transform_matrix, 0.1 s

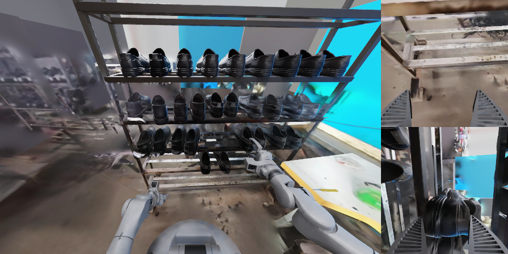R 556 -351 89, 98 -7 -20, 20 -2 98, 84. L 438 234 -281, 52 0 -86, -1 -100 -1, 119. Base. Camera 44 25 559, 84 0 -54, 0 -100 1
right matrix: 0.071 0.200 0.977 0.556 0.997 -0.017 -0.069 -0.351 0.002 0.980 -0.201 0.089; gripper: 0.084
left matrix: 0.855 -0.007 0.518 0.438 -0.010 -1.000 0.002 0.234 0.518 -0.007 -0.855 -0.281; gripper: 0.119
base: 0.000 0.000 0.000

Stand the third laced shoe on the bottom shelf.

right matrix: 0.072 0.198 0.977 0.554 0.997 -0.017 -0.070 -0.351 0.003 0.980 -0.199 0.091; gripper: 0.044
base: 0.000 0.000 -0.001
